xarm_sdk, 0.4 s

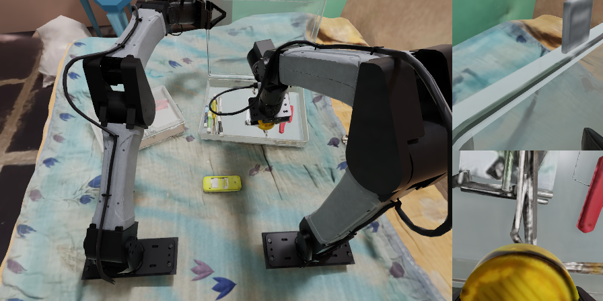R 339 -147 106, 20 -11 -97, 2 -99 11, 55. L 653 -10 250, 53 -80 -27, -79 -59 18, 61. Camera -34 -3 603, 49 -4 -87, -5 -100 1
right.set_servo_cartesian([338.8, -147.0, 105.8, 173.5, -11.3, 2.3])
right.set_gripper_position(475)
left.set_servo_cartesian([652.9, -10.2, 250.1, 147.1, -71.1, -22.0])
left.set_gripper_position(529)

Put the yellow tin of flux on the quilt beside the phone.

right.set_servo_cartesian([308.7, -99.1, 117.9, 177.4, -15.0, 5.6])
right.set_gripper_position(116)
left.set_servo_cartesian([652.7, -10.2, 250.2, 147.2, -71.1, -22.0])
left.set_gripper_position(525)
